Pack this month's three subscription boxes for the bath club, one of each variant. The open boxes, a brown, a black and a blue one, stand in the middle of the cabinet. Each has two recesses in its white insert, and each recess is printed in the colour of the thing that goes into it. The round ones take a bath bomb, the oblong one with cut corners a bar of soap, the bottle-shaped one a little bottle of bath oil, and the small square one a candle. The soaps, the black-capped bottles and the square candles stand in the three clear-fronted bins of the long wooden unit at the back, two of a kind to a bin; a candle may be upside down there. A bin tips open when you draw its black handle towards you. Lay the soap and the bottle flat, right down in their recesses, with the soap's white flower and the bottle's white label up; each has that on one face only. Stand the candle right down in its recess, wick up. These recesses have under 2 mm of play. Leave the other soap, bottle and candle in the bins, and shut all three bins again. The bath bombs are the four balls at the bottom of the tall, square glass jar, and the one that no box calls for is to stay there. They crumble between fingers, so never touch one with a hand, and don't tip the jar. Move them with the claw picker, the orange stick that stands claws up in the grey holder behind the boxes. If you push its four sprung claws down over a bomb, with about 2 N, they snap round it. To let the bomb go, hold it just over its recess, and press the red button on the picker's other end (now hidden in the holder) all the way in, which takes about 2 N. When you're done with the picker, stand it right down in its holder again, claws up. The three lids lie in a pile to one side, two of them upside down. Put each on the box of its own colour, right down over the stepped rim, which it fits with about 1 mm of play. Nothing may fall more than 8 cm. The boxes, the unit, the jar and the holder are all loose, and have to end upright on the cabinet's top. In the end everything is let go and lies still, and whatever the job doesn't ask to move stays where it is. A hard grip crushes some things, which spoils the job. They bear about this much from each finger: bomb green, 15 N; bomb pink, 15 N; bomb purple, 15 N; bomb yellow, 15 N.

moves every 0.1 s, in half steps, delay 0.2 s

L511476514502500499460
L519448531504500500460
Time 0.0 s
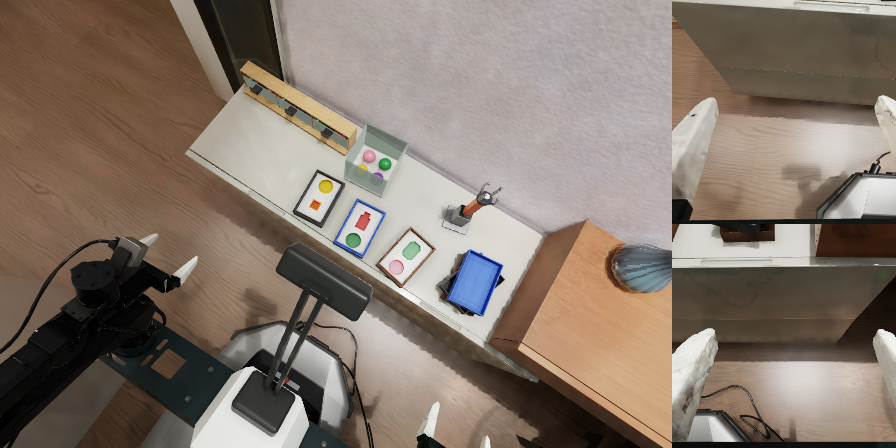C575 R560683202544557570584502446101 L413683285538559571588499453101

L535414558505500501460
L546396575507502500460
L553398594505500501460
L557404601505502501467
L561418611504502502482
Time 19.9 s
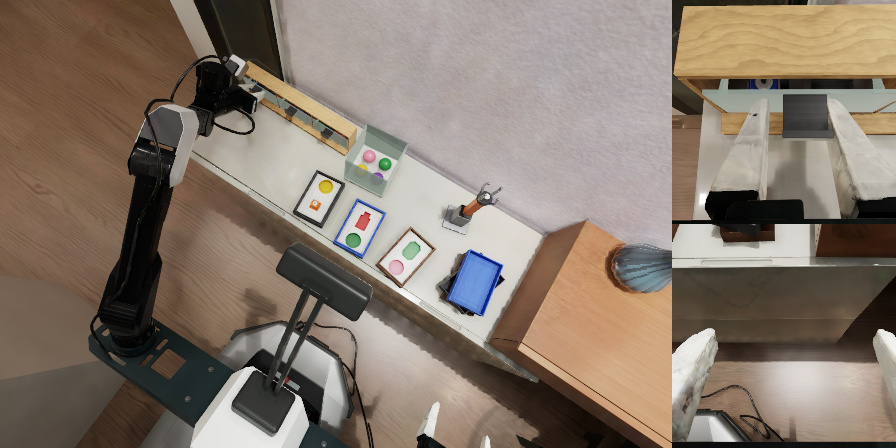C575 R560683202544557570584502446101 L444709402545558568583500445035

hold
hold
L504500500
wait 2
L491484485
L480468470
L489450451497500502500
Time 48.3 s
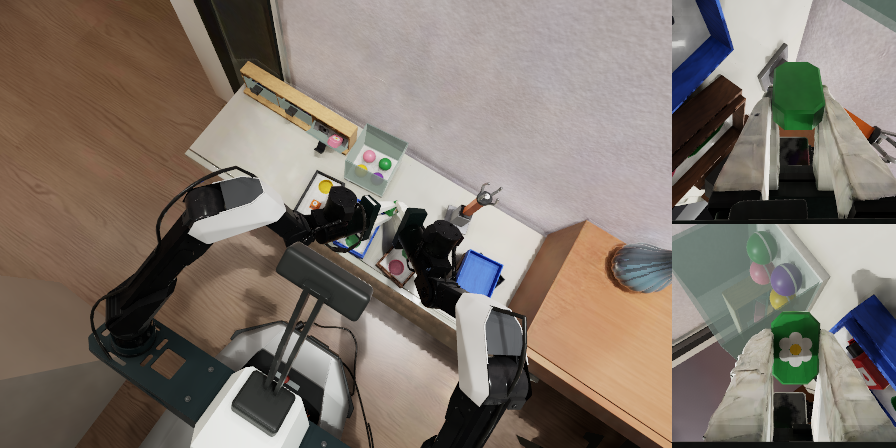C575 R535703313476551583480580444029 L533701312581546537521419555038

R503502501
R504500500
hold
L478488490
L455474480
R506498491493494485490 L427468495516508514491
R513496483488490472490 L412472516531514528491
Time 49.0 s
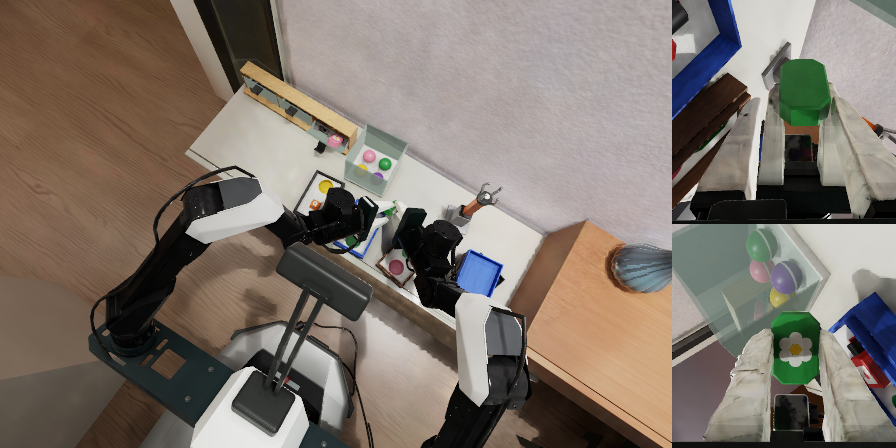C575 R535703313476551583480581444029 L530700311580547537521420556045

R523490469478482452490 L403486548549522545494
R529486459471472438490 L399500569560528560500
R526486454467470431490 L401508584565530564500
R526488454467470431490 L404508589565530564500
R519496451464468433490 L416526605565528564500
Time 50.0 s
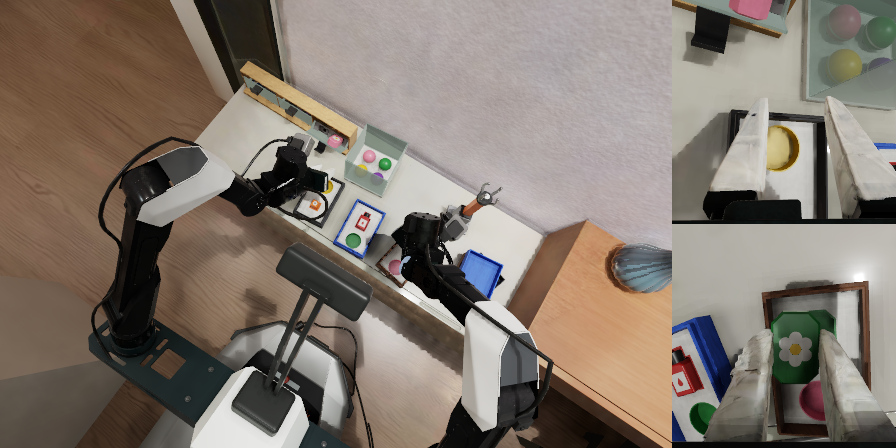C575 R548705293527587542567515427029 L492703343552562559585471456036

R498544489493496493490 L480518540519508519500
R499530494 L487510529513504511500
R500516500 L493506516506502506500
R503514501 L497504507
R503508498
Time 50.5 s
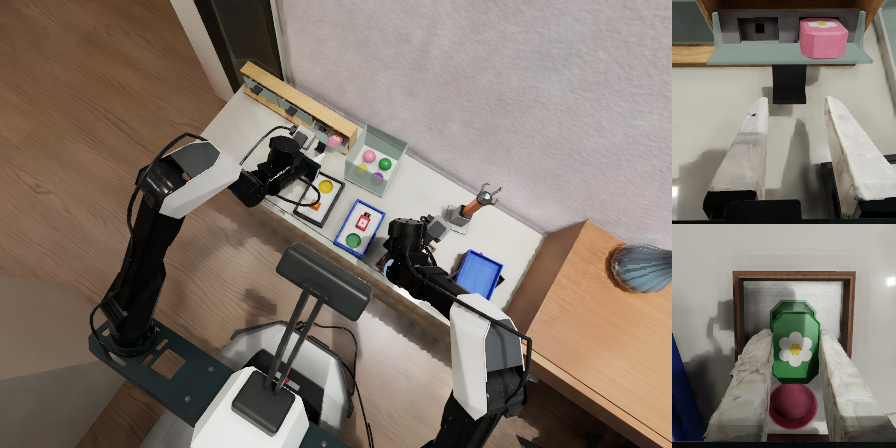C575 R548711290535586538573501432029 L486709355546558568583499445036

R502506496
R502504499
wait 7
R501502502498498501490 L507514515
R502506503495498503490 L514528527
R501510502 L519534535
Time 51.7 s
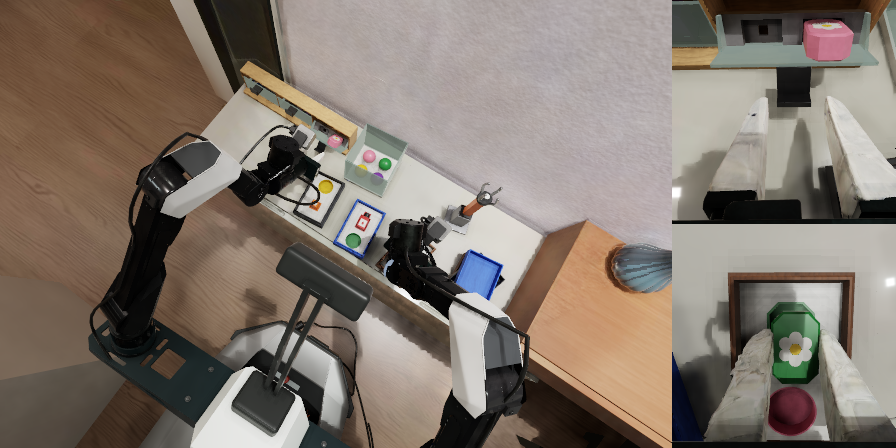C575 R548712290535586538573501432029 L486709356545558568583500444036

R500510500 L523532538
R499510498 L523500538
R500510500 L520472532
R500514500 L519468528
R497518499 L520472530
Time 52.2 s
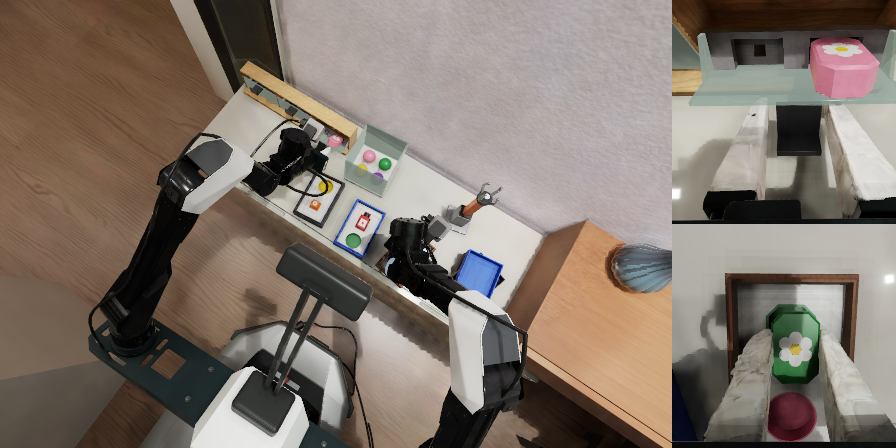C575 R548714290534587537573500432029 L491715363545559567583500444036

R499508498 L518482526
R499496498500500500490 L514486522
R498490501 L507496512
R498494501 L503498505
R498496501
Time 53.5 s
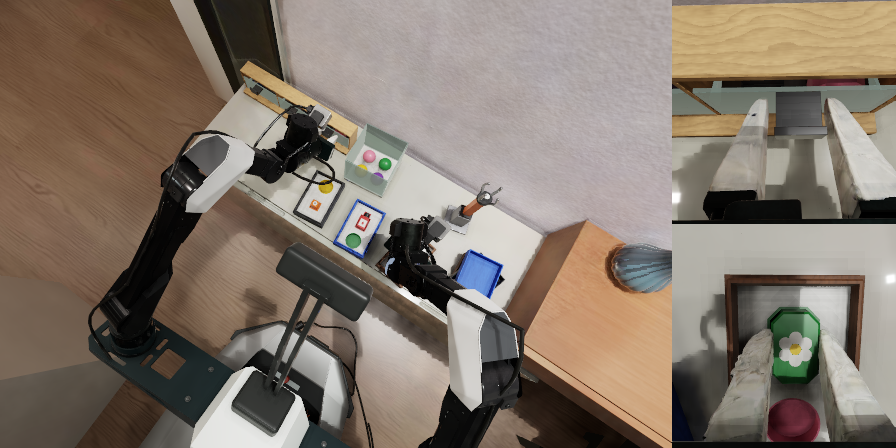C575 R549716290534586537573500432029 L495710369545559567583500444036

R500500500500500500514 L492482486
R500500500500500500512 L482468471
R499484503500500500508 L479466461
R500468504 L481466465
R499438503 L486482469
R494416501 L492490475
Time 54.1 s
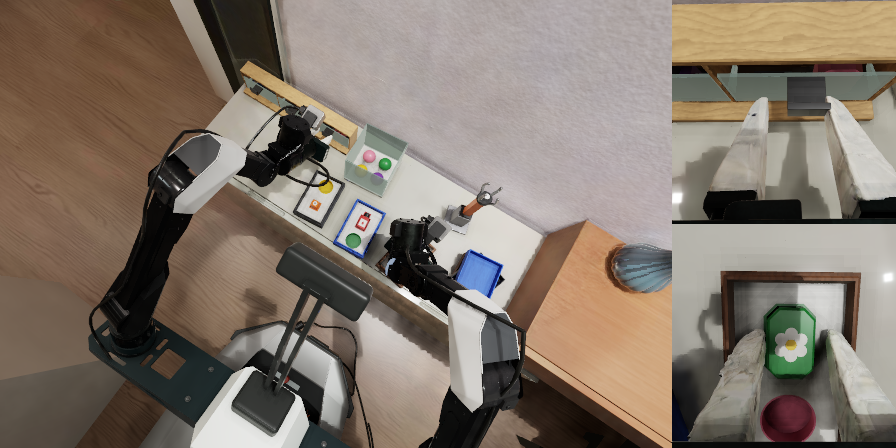C575 R549715290534587535573499432040 L491705366545557568584500445036

R512416509516494492505 L497498483
R535428516527486483505 L500502488
R552448515532482480500 L502502492
R559464516535482481500 L502502492
R569468517540482478500 L500502493
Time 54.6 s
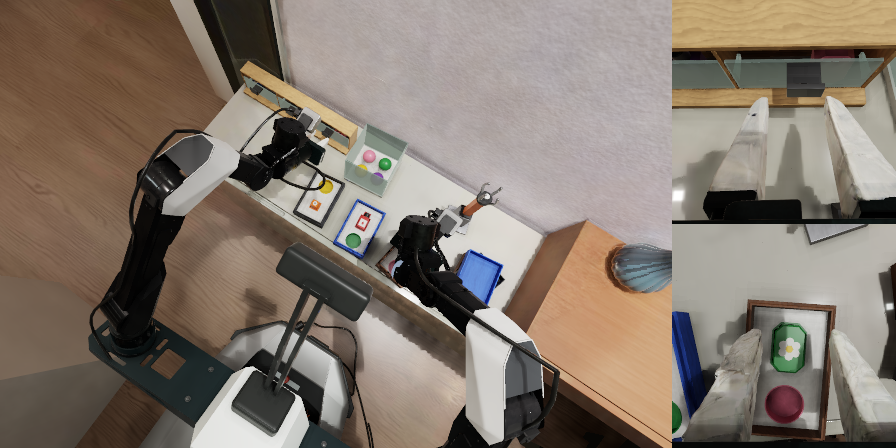C575 R552697292537579549579502438044 L489703363545558568583500445036

R573468516541480475500 L501502495
R577468519542480472500 L500502496
R580468519543478471500
R566484523530486480500
R551506525516494488500
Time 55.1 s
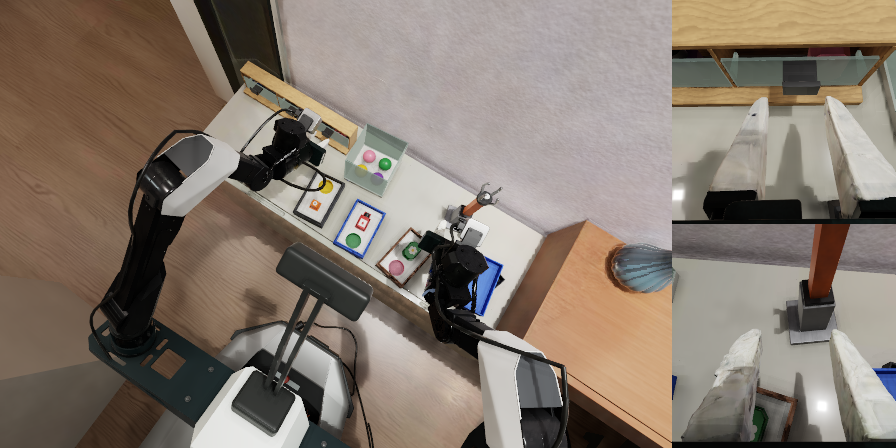C575 R567686299536546581591504458044 L489703362545558568583500445036

R526514527506498494500
R517512520
R507508512
R503506505
R502506503
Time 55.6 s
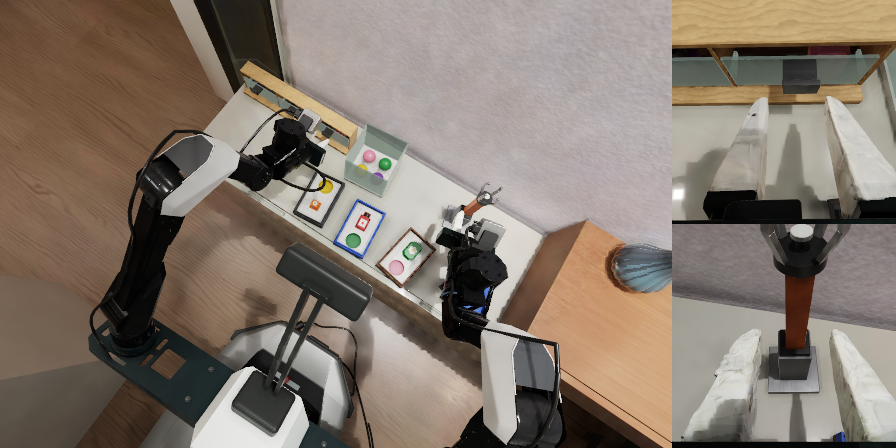C575 R575686304535534587593501462044 L489703362545558568583500445036

R501504502
R501504502
R501506502
R501504502
hold
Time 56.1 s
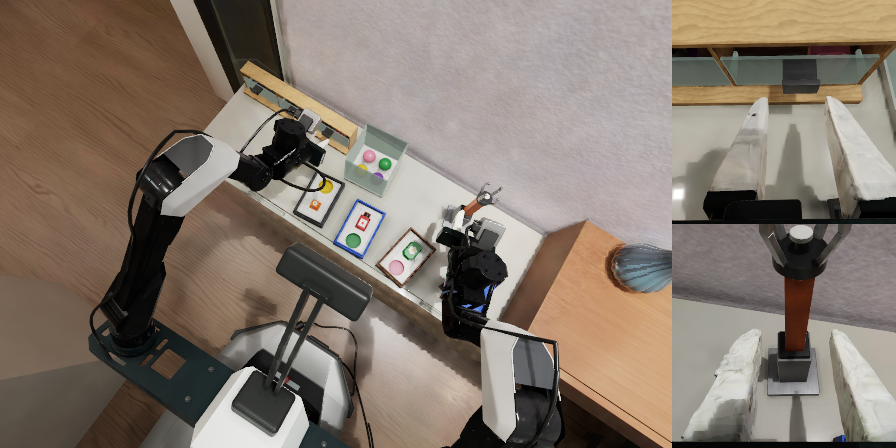C575 R575686304535534587593501462044 L489703362545558568583500445036

hold
hold
R508508514496498500500
R515514528495496499500
R517516536
R516518537
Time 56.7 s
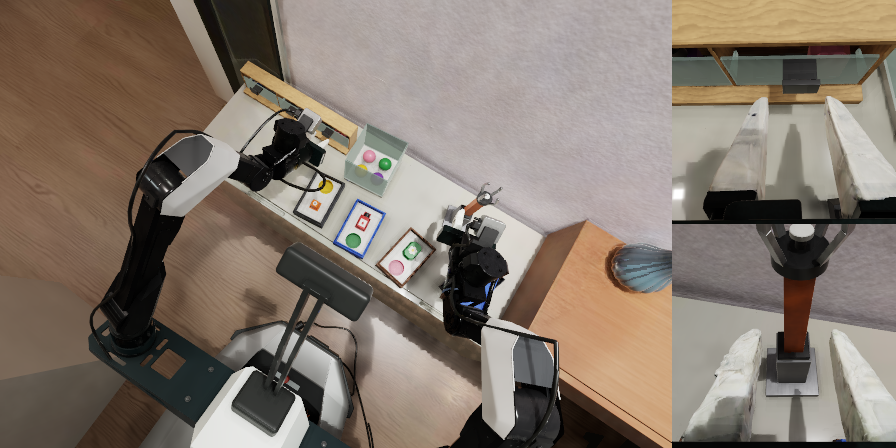C575 R577687306535536587593500463044 L489703362545558568583500445036

R512516530
R508512521
R505504511501500502465
R500500504501500502465
R500500500500500500478
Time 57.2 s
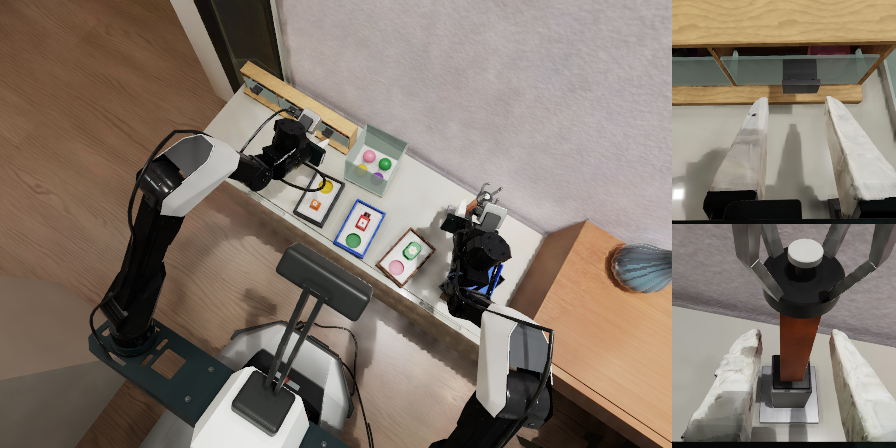C575 R580690313534536587593499463038 L489703362545558568583500445036

R500500500500500500492
R500500500500500500492
R500500500500500500492
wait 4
R498478501 L508494479495494489500
R499456503 L515488456489488478500
R499438503 L525480426485482467500
R506422506 L530472411482478459500
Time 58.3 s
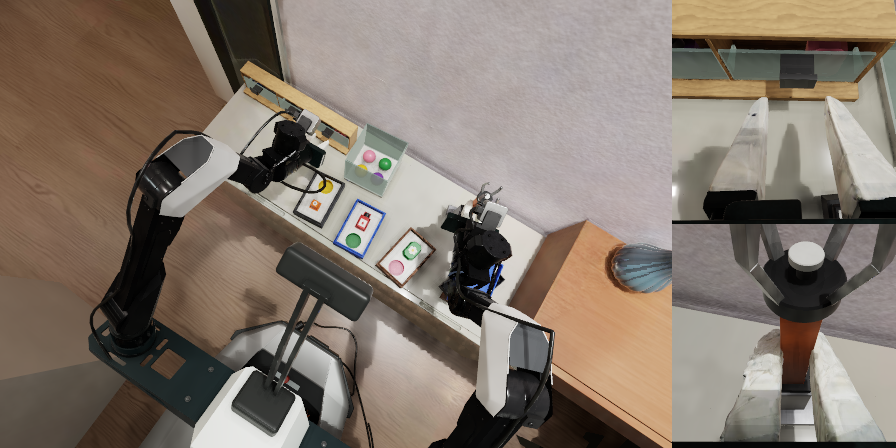C575 R580690313534538586593499464018 L490703360545558568585495448036

R502414508507502500490 L535470399479478459500
R502416508507502500490 L536472398479480459500
R499410505505500501490 L536470398478480457500
R498406504507500503490 L535472396478478457500
R467460499514510538490 L545478400477478455500
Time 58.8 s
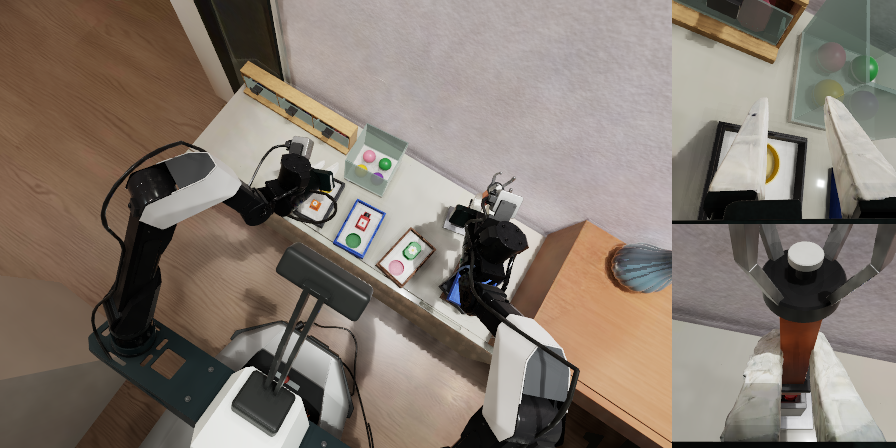C575 R581677313534539585593499463018 L496697338549553569586458471036

R436522495520518575490 L554486401475476452500
R413572492516516588490 L573500416473474448500
R408590488514514592490 L589512427472474447500
R411584489517516593490 L596514439473470444500
R413578488519518592490 L597514441473470444500
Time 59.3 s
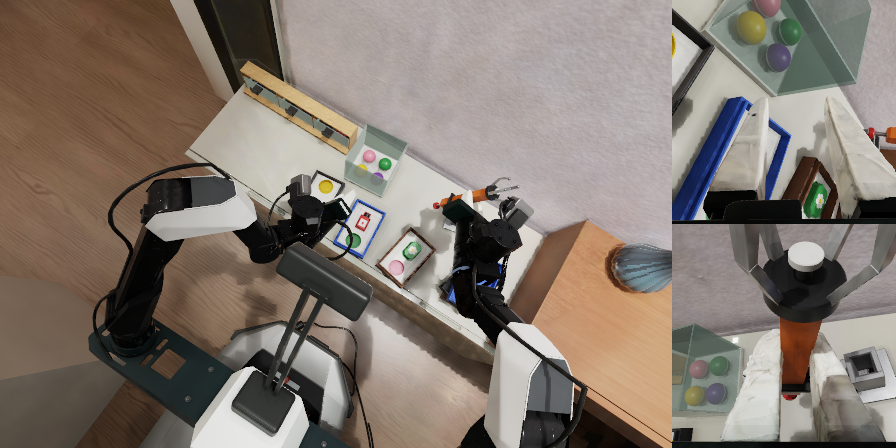C575 R570678313525543587574550454018 L508691318553546572562422504036

R417572490518518587490 L594516443475472447500
R421570490515516582490 L590516448474472450500
R438558491511510561490 L569518474485482467500
R454540493509506541490 L549520500492494484500
R470520497507504526490 L527518514496498493500
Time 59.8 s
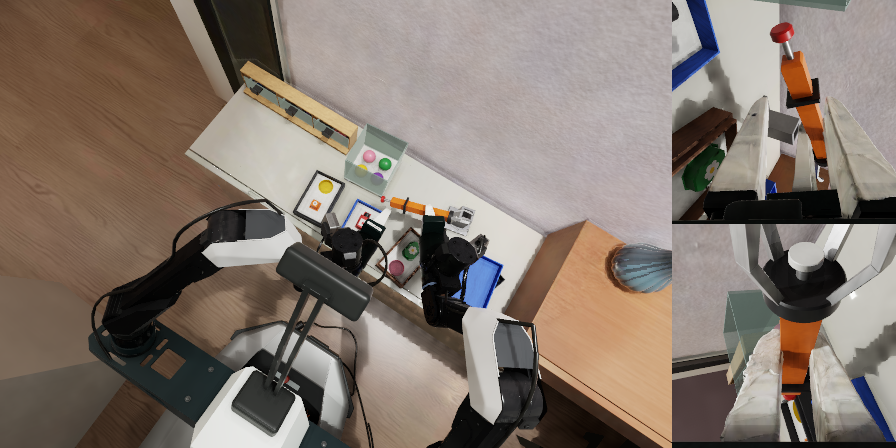C575 R551696310507541591507591458018 L530694306552539576517408535036

R478506499505502516490 L514512519
R487498501505500509490 L507506512
R491494501 L503504505
R494494501 L501506502
R496494500 L501506502
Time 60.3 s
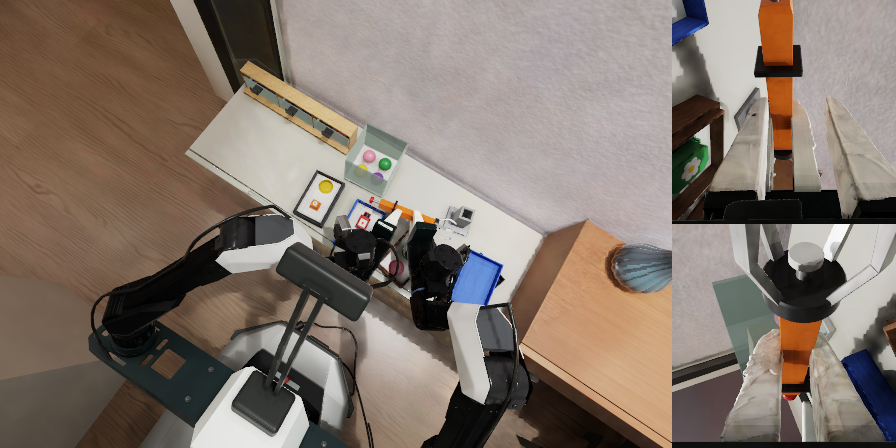C575 R546701309503539592490592461018 L535695307553538576511408538036

R496494500 L501506502
R496494500 L501506502
R496494500 L500504500
R497496502
hold
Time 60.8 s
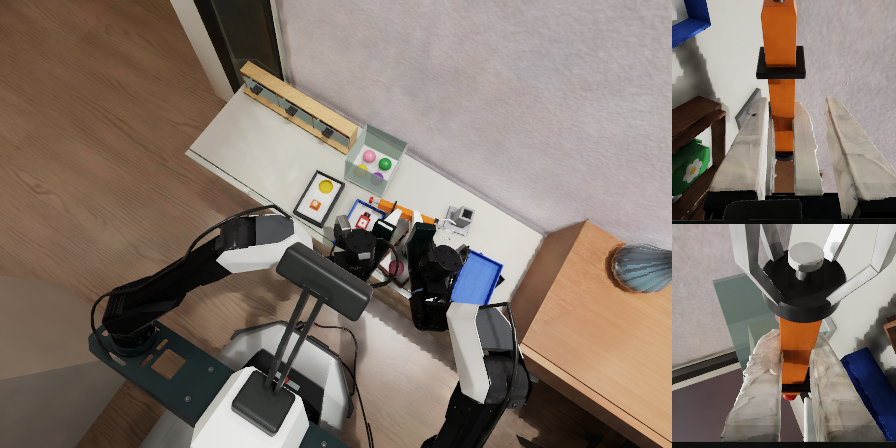C575 R546701309502539592489592462018 L535696307553538576512408538036

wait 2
L508512505
L514524512
L517528520
L517522525
L515512524
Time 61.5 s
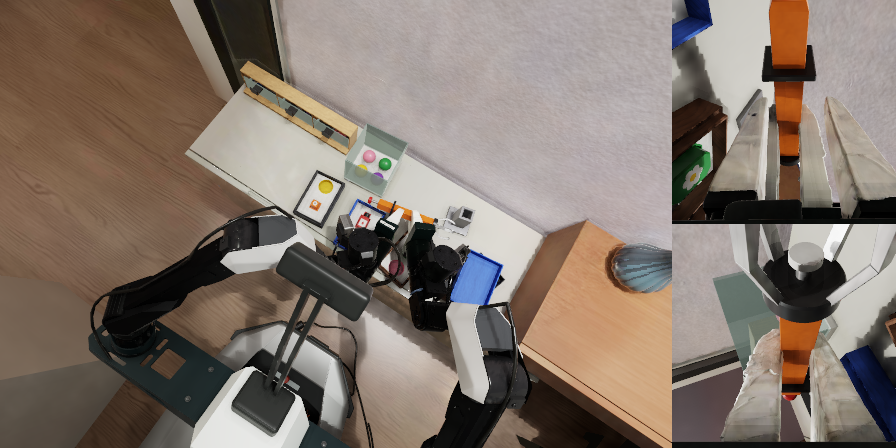C575 R546701309502539592489592462018 L537698309553538576511408538036

L511506519
L505504509502500499473
L501502502501500497473
L500502500500500500485
L500500500500500500492
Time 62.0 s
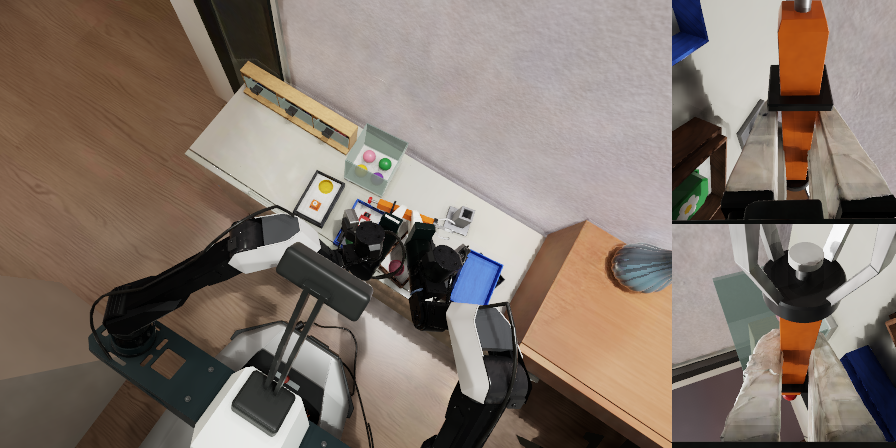C575 R546701309502539592489592462018 L540701312553538576511408538021

L500500500500500500492
L500500500500500500492
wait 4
R500500500498500501517
R500500500498500501517
R500500500499500498513
L500496500
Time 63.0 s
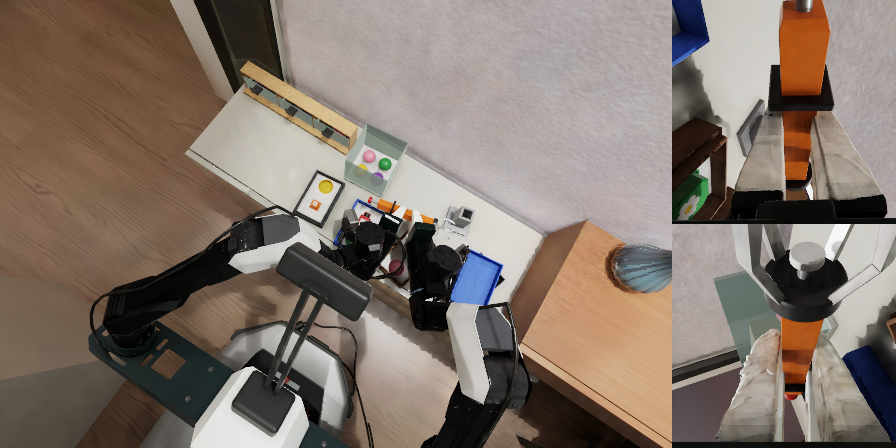C575 R546701309502539592489592462026 L540702312553538576511408538018

R500504500 L500496500
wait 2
R503490477
R503478456500502500500
R499460433495498489500 L495472510507502507490
R492448421491492477500 L491446520513504518490
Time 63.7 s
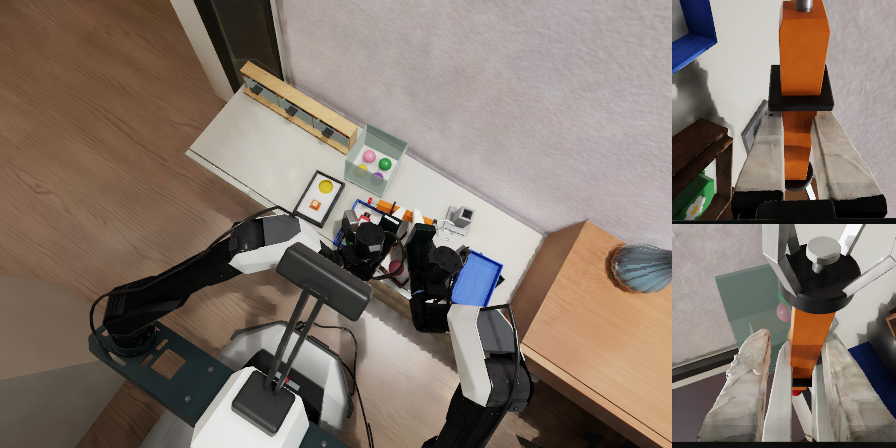C575 R545700307502539592489592461033 L540702312553538576512408538018

R479426416482478452467 L485402540522506529490
R471412417473470432467 L481370556531508535490
R466394422472466428480 L481354561534510536490
R464388426474466427500 L478356560532510537490
R464392426474466427500 L479364557531510540490
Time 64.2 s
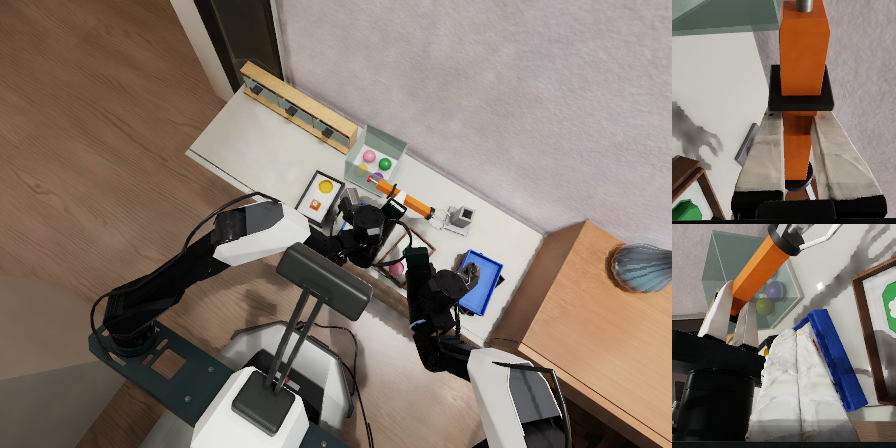C575 R542686288507553585532579448000 L537686320549537579538409518018

R460394426473464430500 L479364557533512539490
R461404432475466436500 L473380571541514548490
R461412440476468442500 L467398584547516558490
R468436456483474457500 L466444591551518565490
R472456473488480470500 L461480597554518570490
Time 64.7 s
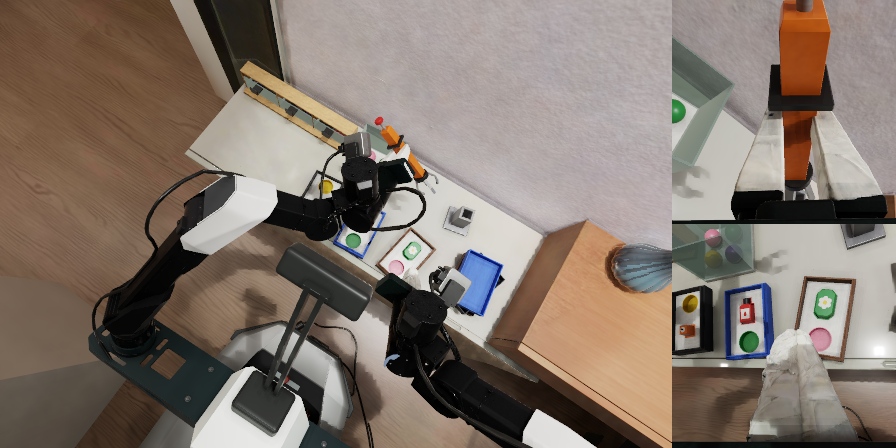C575 R535663270525564572583524450000 L532656334547530583573434482018

R484476482492488479500 L464498587547516562490
R484484489493490485500 L467496576541512552490
R493492493496496493500 L476502552528508534490
R496498498 L485512533517504520490
L492516514509502511490
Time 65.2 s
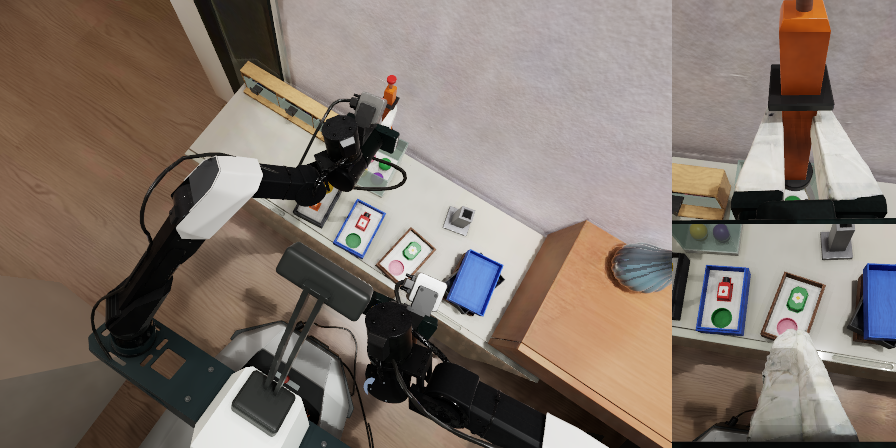C575 R531654264530565570592501460000 L526653353548520585588492452018

L498520504
L500514500
L500506500
hold
hold
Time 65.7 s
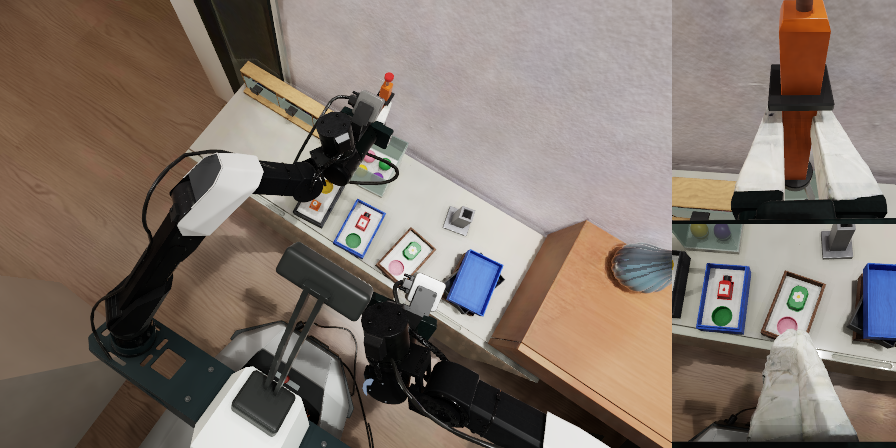C575 R531654263530565570592500460000 L524655356548518586587500451018

hold
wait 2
L501514502
L500528500
L500554500498500501490
L502576499
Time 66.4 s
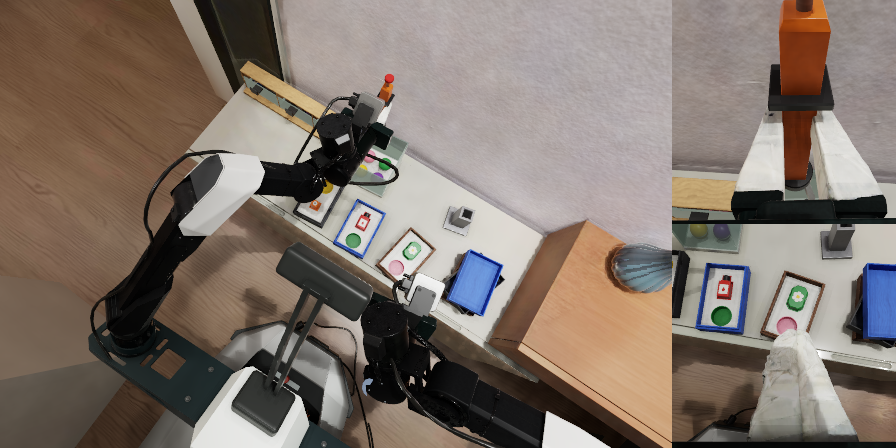C575 R531654263530565570592500460000 L524656357548517586587500451018

L502594499
L499600498
L499584498
L499566498
L500548500
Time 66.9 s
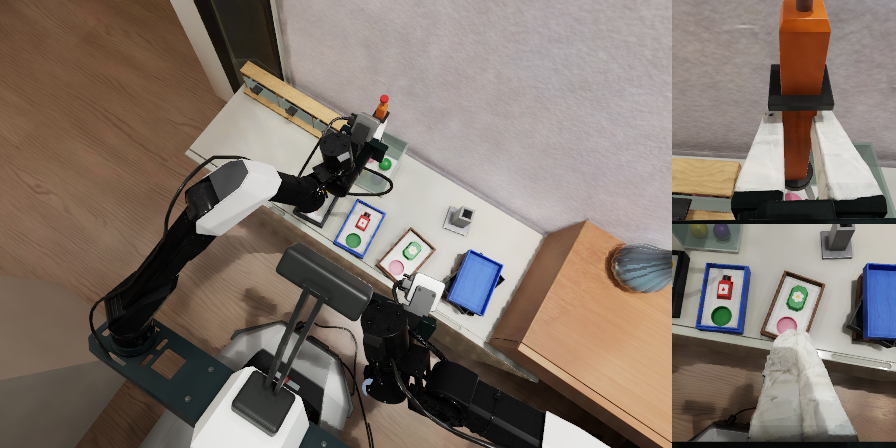C575 R531654263530565570592500460000 L524674356548518586587501451018

L498530501
L498530501
L502532499
L500534500
L499532498
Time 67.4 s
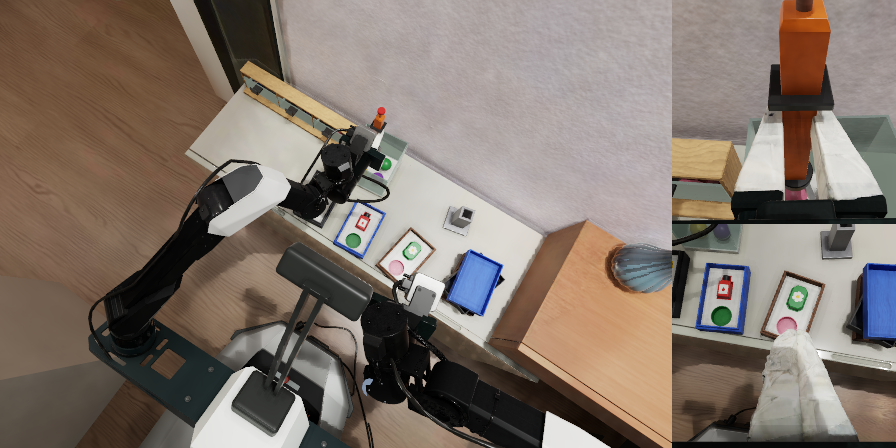C575 R531654263530565570592500460000 L524682357548517586587501451018

L499516498
L502506499
L502506499
L500506500
L500504500
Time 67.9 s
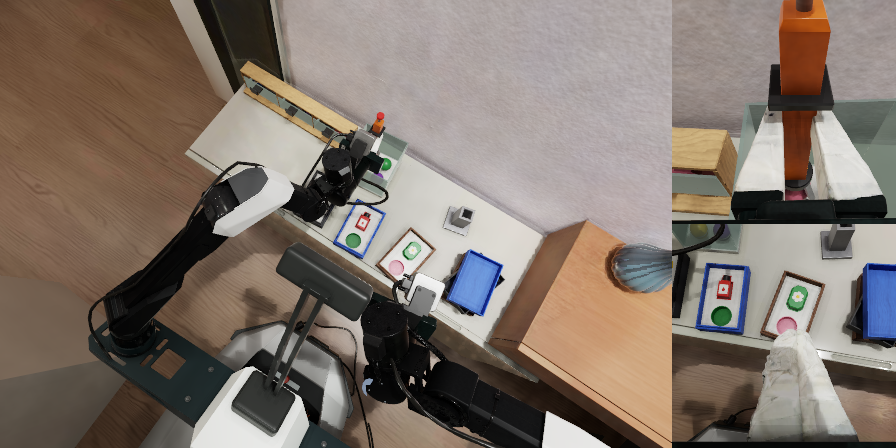C575 R531654263530565570592500460000 L524686357548518586587501451018

L500504500
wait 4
R507506515 L501470497
R514512531 L501440497499498498490
R516514530 L500404500
R514512522 L501368502503498493490
R506508513 L499350503505498492490
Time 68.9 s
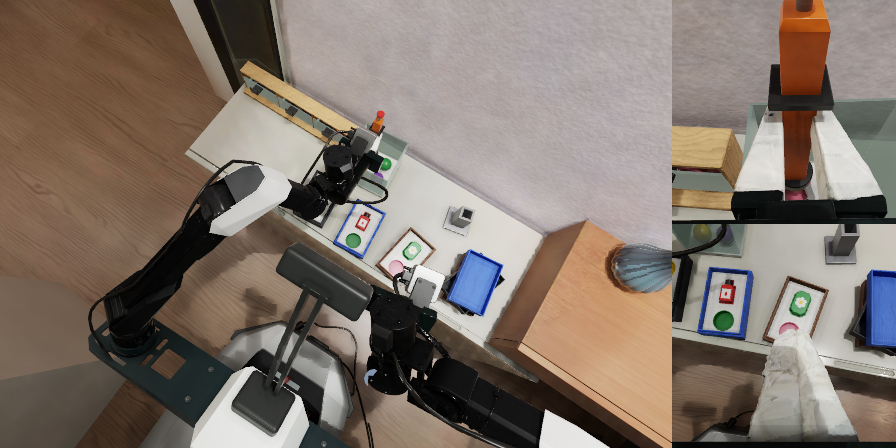C575 R532655267530565570592500461000 L523684357547521585587502451018

R503504505 L497354502503498493490
L502374480502514496490
L508388460502526496490
L512428424501548495490
L515466397501566495490
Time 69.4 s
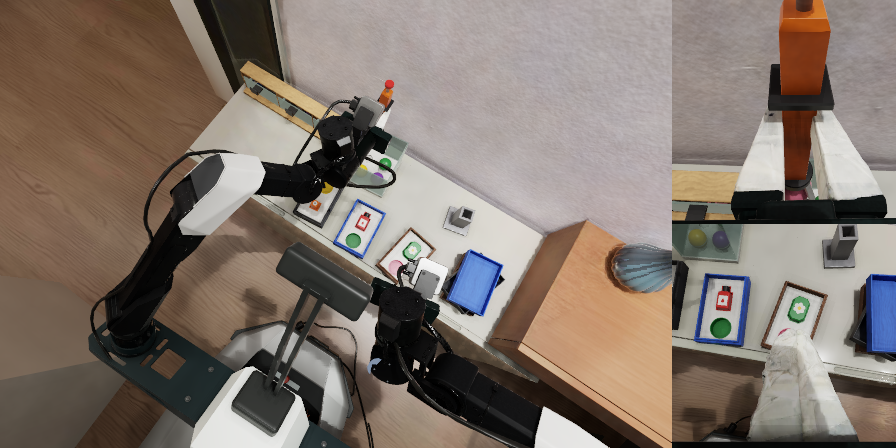C575 R533656269530565570592500460000 L524657355552520583585502447018

L511496388502572499490
L509500392503570501490
L507498393502570499490
L509498392502570499490
L513514394502570499490
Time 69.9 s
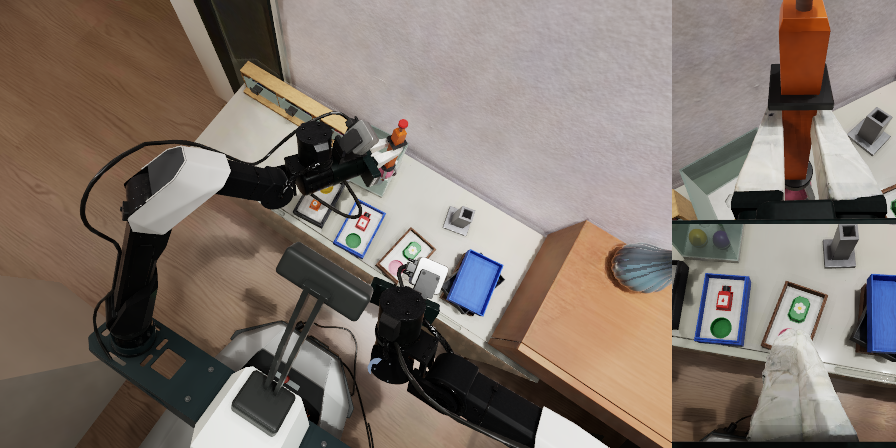C575 R533656269530565570592500460000 L530653327590520538539499408018

L515528395501570497490
L517538394501570497490
L518546388500572500490
L518548388500572500490
L519544392499570498490
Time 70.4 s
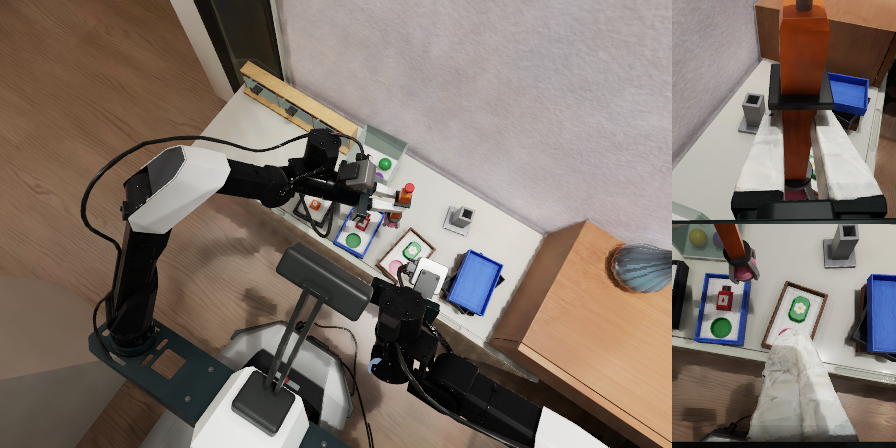C575 R533656269530565570592500460000 L532659299595518475475499403018

L523546415499556498490
L525550433499542498490
L523550469501522497490
L524548493501508497490
L516532504
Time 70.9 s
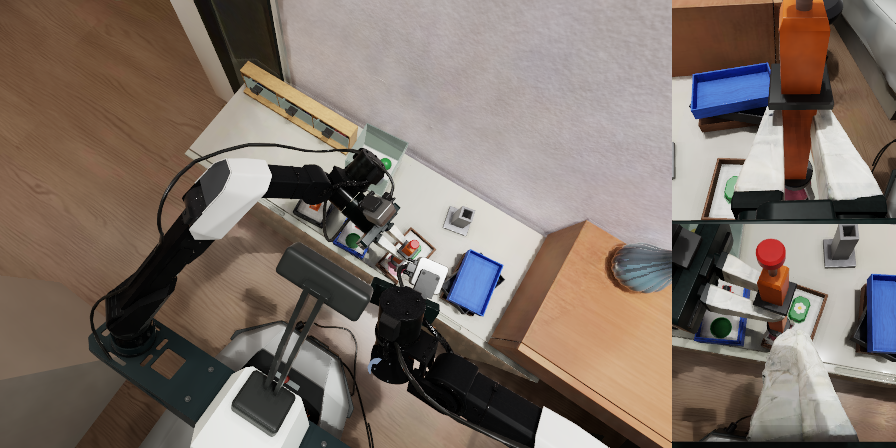C575 R533656269530565570592500460000 L536673278573518434433498426018

L511516503
L507502503
L504494502
L503490501
L503490501
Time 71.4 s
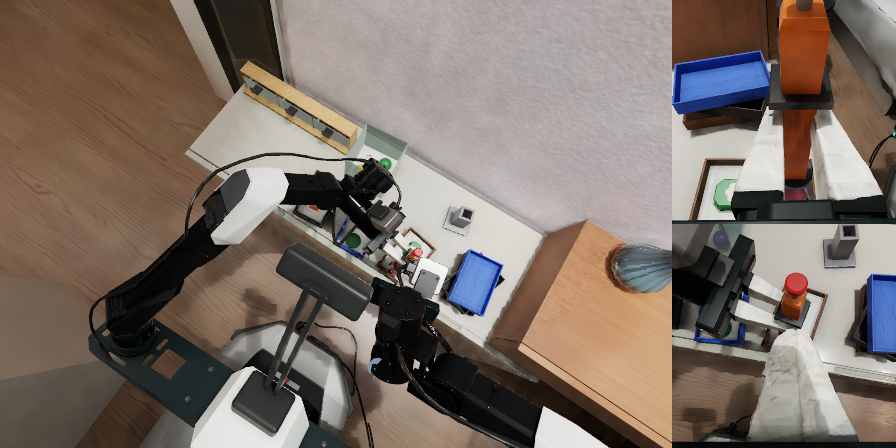C575 R533656269530565570592500460000 L539680277571518432431497428018

L503492501
L501492502
L500494500
L500494500
L500496500
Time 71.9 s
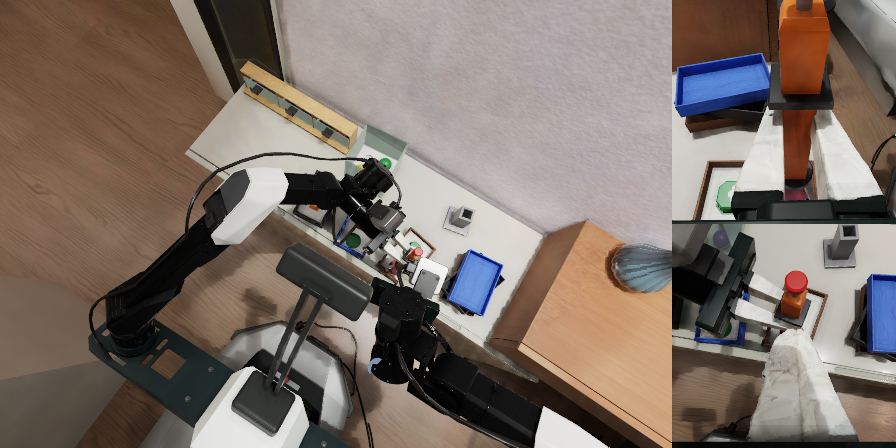C575 R533656269530565570592500460000 L539680277571518432431498428018

hold
hold
hold
R508500521 L497506502
R515502540 L496514505
R524502555 L498514504
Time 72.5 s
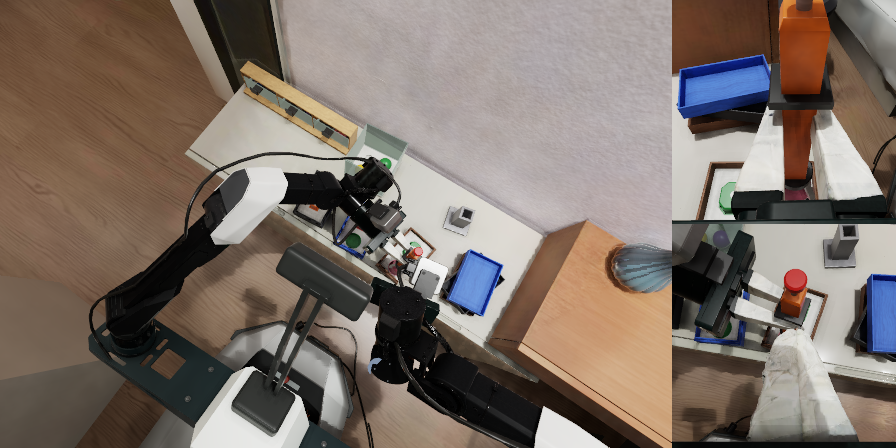C575 R533656270530565570592500461000 L539679277571517432431499428018

R525504560 L499508503
R518518541 L499506498
R509530518 L499506498
R503536501 L501504497
R499538498
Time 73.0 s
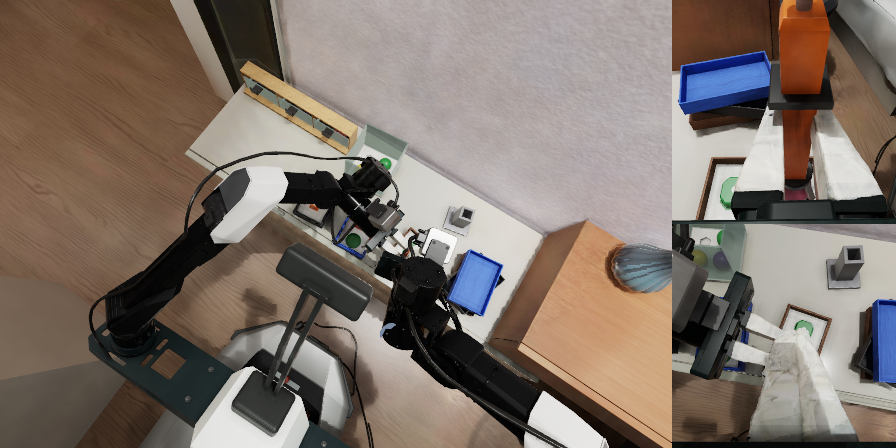C575 R537658280530564571592501460000 L538681278571517432431499427018

R501536497
R498532497
R499518498
R498512497
R496512498
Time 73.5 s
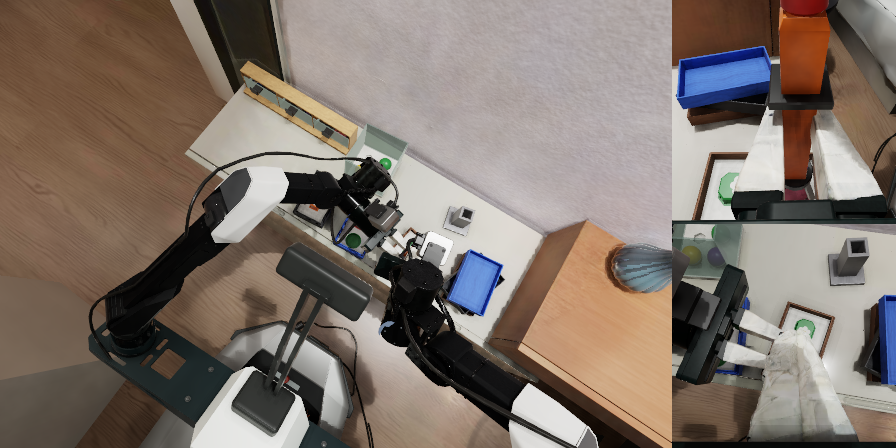C575 R538664281530564571591502459000 L538682279571518432431499427018

R498510497
R498484497
R501456497
R489446471
R476446449
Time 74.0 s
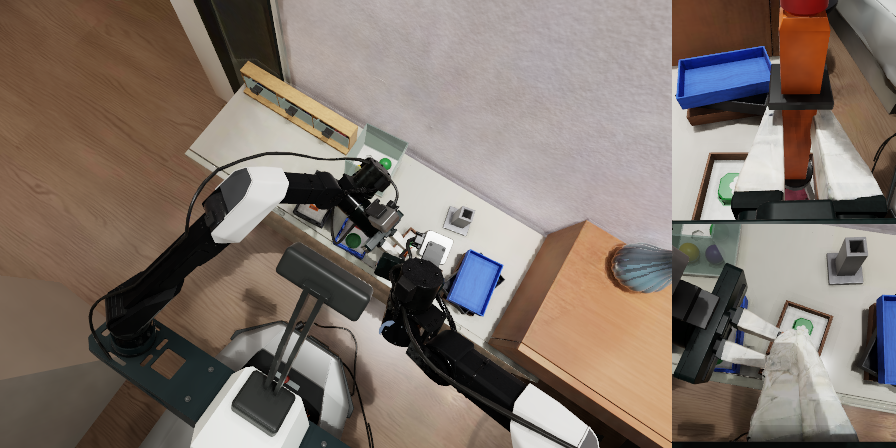C575 R538663280531565570592499460000 L538682278571518432431499427018

R470462439 L499504503
R470478443 L498504501
R478488460 L498506501
R485490472 L498506501
R494492487 L498504501
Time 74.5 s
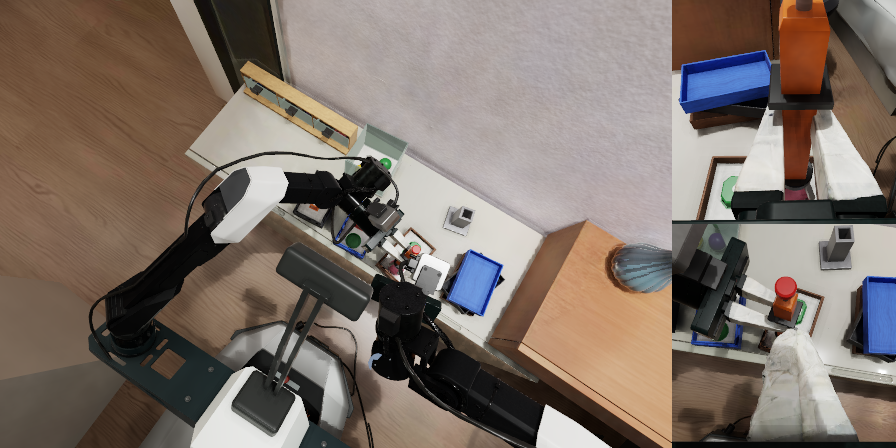C575 R534655269531565569591499460000 L538681279572517432431500427018

R497492495 L500504500
R502494499 L500504500
R502494499
R502494499
R502494499
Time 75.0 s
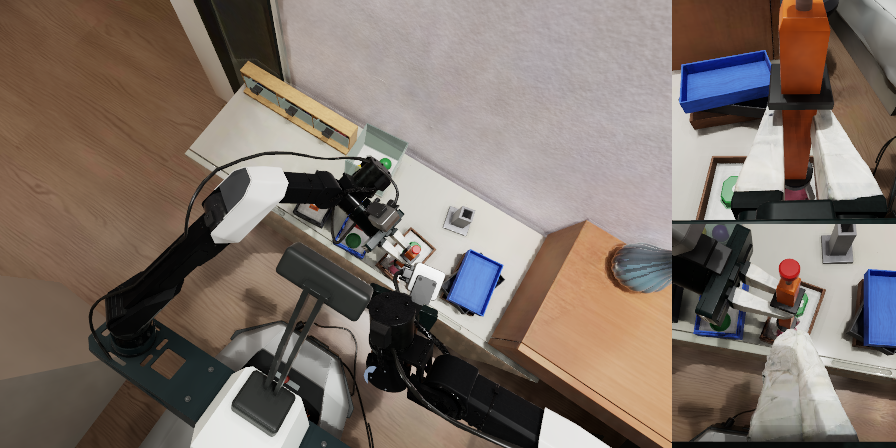C575 R532655267530565570592499461000 L538681279571517432431500427018

R500494500
hold
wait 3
L491474496
L484450493
L475426525500492500490
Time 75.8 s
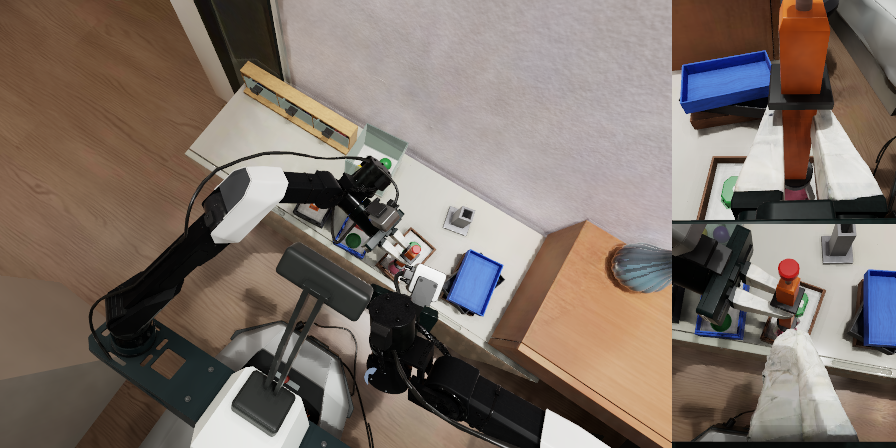C575 R532655266530565570592499461000 L538681279571518432431499427018

L471410553502484499490
L468416590503476498490
L467426614502472496490
L466434624502468496490
L466434624502468496490
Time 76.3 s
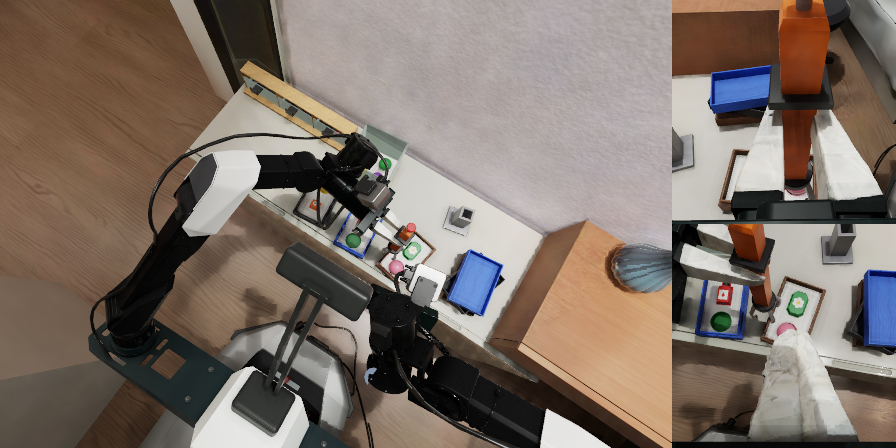C575 R532655266530565570592499461000 L532665289578518440439498421018

L463442628505468497490
L464456632505466497490
L465478634502466499490
L463490635502466499490
L467496619503470501490
